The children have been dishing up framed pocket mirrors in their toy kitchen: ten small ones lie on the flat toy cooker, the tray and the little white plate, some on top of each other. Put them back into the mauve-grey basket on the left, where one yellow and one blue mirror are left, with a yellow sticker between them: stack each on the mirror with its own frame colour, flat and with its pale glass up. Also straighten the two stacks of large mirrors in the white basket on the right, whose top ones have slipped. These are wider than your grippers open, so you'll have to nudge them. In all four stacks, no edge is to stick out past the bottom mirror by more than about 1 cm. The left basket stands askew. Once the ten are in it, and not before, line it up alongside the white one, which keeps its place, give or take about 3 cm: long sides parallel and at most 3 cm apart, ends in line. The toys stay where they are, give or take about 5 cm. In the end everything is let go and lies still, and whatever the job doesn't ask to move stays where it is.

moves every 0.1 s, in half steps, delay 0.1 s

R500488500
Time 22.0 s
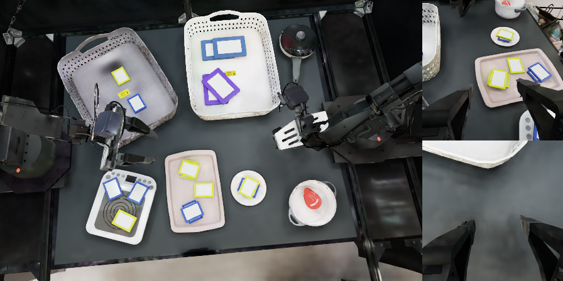C574 R551699318478591535590505544054 L466673298590542494497492400054

R500478500
R496458500500488496500
R490440497501476492500
R484424498501460486500
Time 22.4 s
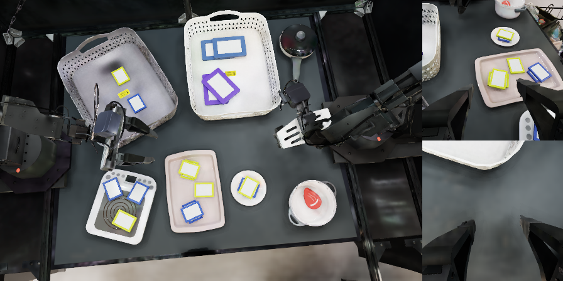C574 R552695319480591535588501548054 L466673298590542494497492400054

R482414500502448480500
R468422517502440478500
R455434532502436476500
R441454547502434478500
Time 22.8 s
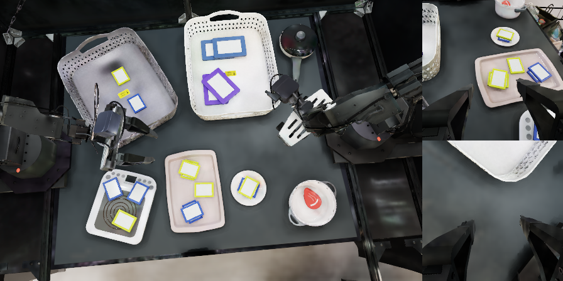C574 R550684321483594531565487575054 L466673298590542494497492400054

R435468552500434478500
R430480556498434480500
R430488556498432482500
R428492557497432486500
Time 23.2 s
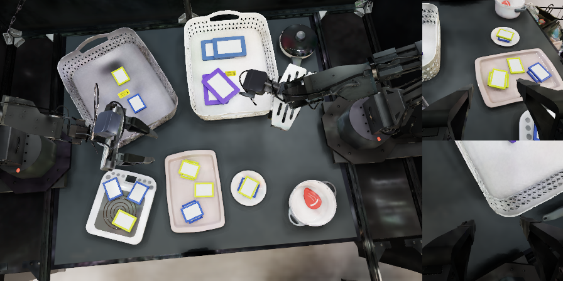C574 R541680331489596524523479595054 L466673298590542494497492400054

R426494555497432486500
R426496557497430486500
R426498557497430488500
R426502557497430490500
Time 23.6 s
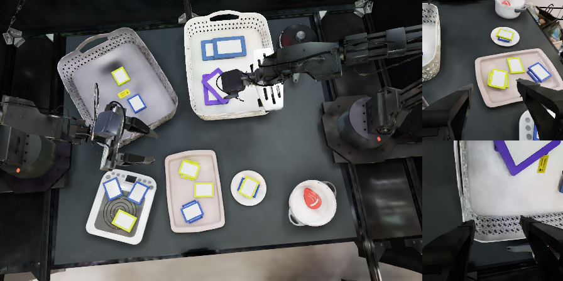C574 R532682341493598518475481595054 L466673298590542494497492400054

R426506557497430490500
R426506557495430491500
R428508557495428493500
R430508558493428493500
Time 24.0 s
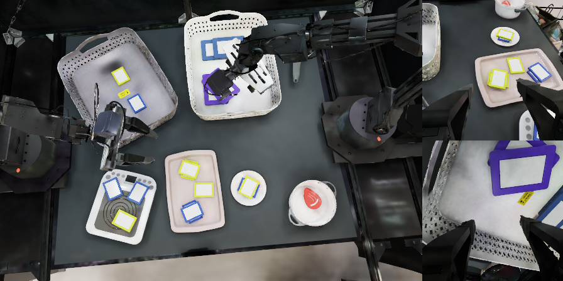C574 R522686351497599512433489574054 L466673298590542494497492400054

R430508558493428493500
R430506556492428495500
R432506556492428497500
R441502547492434499500
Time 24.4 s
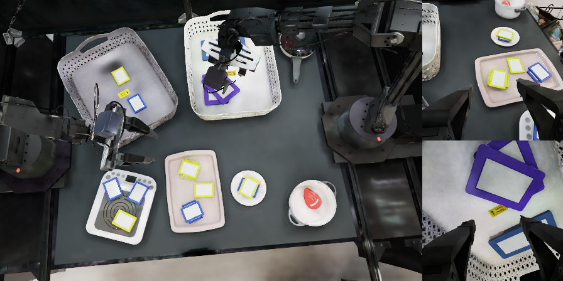C574 R512690361501600505406499535054 L466673298590542494497492400054

R448498539492440499500
R459490526494452501500
R468484517496464504500
R475480508497480506500
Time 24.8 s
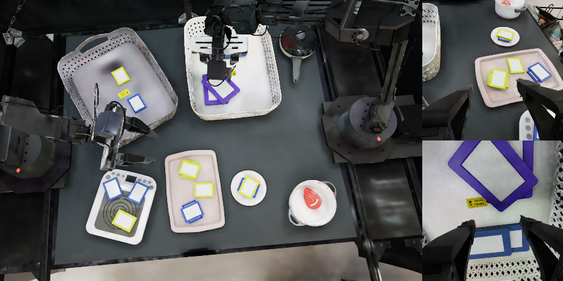C574 R506694368504600500400504500054 L466673298590542494497492400054

R480480502499492506500
R484478500501496508500
R484478498501498508500
R486478499501498508500
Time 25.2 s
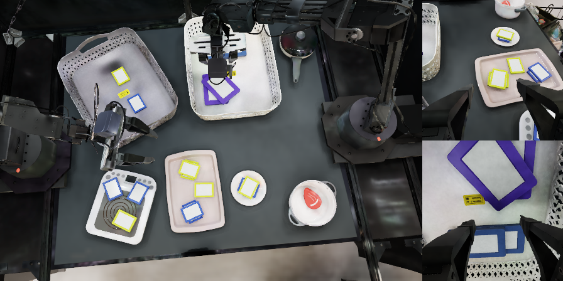C574 R506694369505600499400504495054 L466673298590542494497492400054

R486476499501498508500
R488478501501498506500
R490480501
R492484499
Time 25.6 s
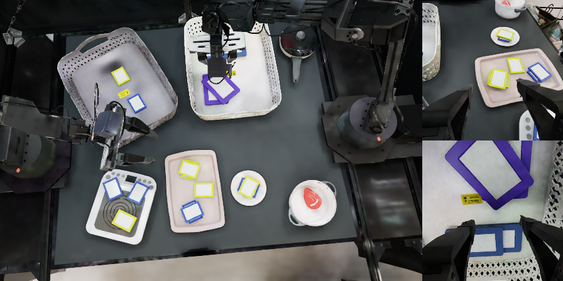C574 R505693369503600499400503495054 L466673298590542494497492400054

R496490500
R498496500
hold
hold
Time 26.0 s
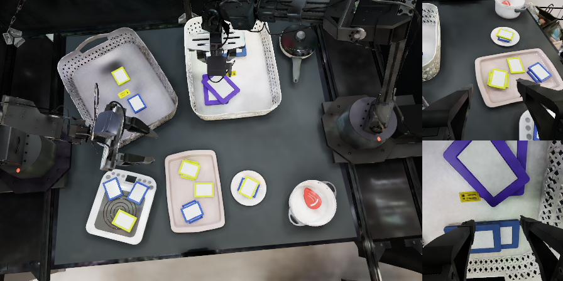C574 R504691369501600499400501494054 L466673298590542494497492400054

hold
R494508503500498500460
R487516507500498500460
R481530510500498500460
R479546514498498498478
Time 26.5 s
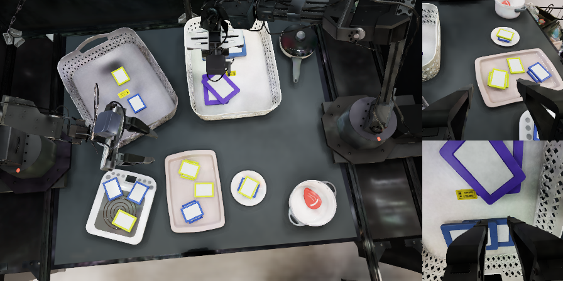C574 R502691370500600500400500493014 L466673298590542494497492400054

R483556512498498496494
R487560511498498496500
R495560506
R499560506498498498500
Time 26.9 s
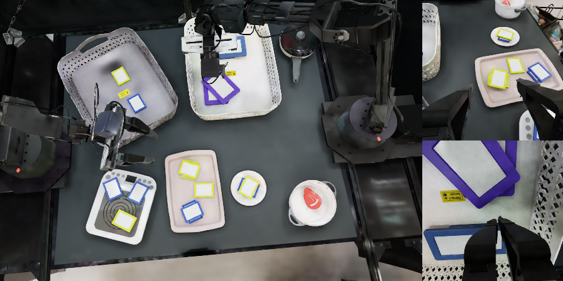C574 R498698371500600500400500491000 L466673298590542494497492400054

R504546504
R510536503
R518530498499500494500
R522526496497500494500
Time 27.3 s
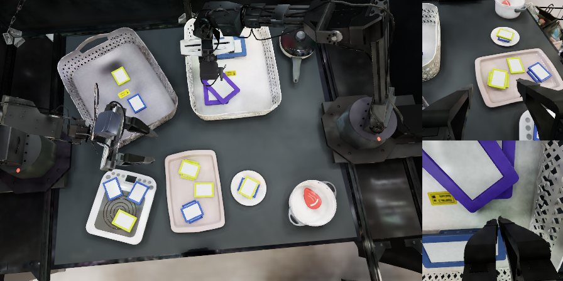C574 R497702372499600500400499490000 L466673298590542494497492400054

R529524493497500494500
R533520493
R535514491
R537506492
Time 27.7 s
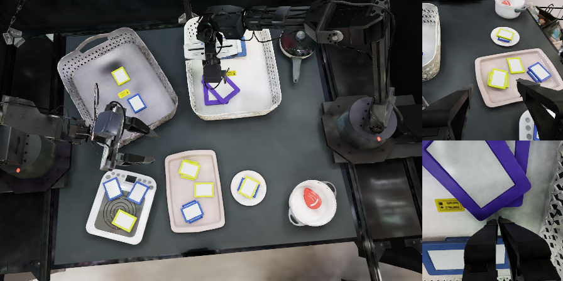C574 R500704370501600499401501489000 L466673298590542494497492400054

R537504492
R535504493
R529506495
R522508496
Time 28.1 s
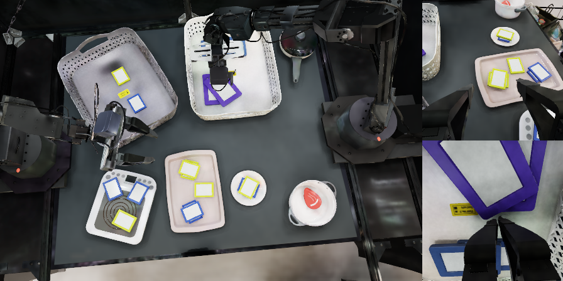C574 R504704369500600499401500489000 L466673298590542494497492400054

R518508500
R514508501
R512510499
R512508499
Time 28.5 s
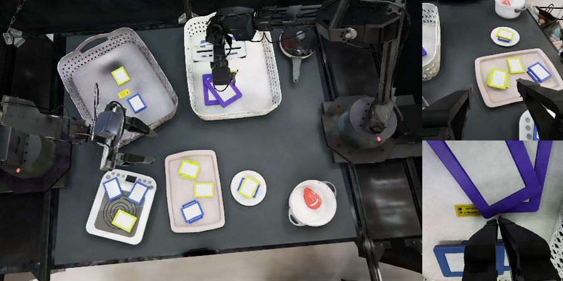C574 R505704369500600499401500489000 L466673298590542494497492400054

R512508499
R508506501
R506504501
R504502500
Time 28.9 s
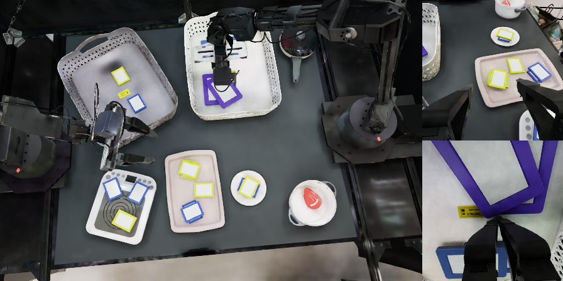C574 R507705369501600499401501490000 L466673298590542494497492400054

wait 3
R495498506
R491496511
R489492511
R491494507
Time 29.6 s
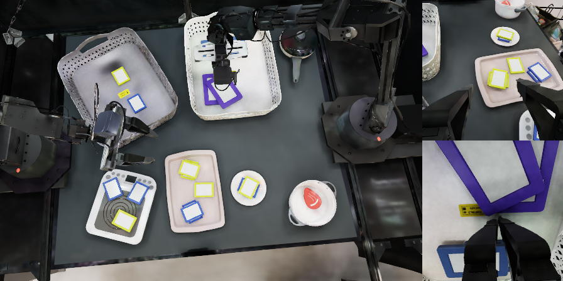C574 R507704369501600499400501490000 L466673298590542494497492400054

R493490505500512500500
R494484503500526500500
R494470503502546500500
R492462503502560500500
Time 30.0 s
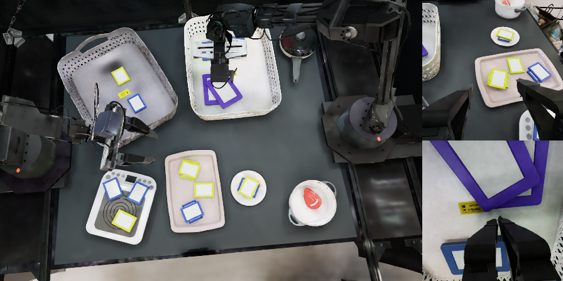C574 R507702370502600498400502501000 L466673298590542494497492400054

R492456499502570502500
R493456491502574502500
R496462480502576502500
R495468467502574502500
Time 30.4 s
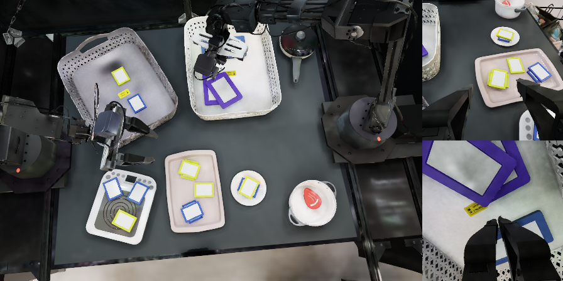C574 R507697370503600498411503545000 L466673298590542494497492400054

R496478457502574502500
R500486454502574502500
R505490452500574500500
R504492456500574500500
